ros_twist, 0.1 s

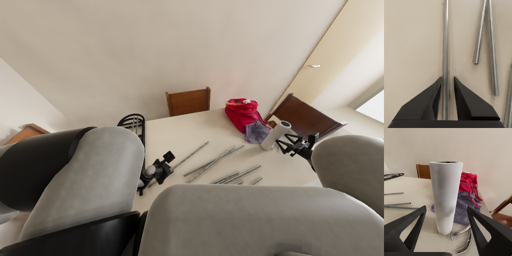R 456 -454 127, 85 52 -9, 52 -85 0, 86. L 304 172 21, 40 -47 -79, -75 -66 1, 25. Base. Camera 68 61 599, 69 0 -72, 2 -100 2

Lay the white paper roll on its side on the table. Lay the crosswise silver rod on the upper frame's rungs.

right_twist: {linear: {x: 0.060, y: 0.047, z: -0.020}, angular: {x: 0.00, y: 0.00, z: 0.00}}
right_gripper: {position: 0.087}
left_twist: {linear: {x: 0.013, y: -0.019, z: -0.027}, angular: {x: 0.00, y: 0.00, z: 0.00}}
left_gripper: {position: 0.026}
cmd_vel: {linear: {x: 0.000, y: 0.000}, angular: {z: 0.00}}
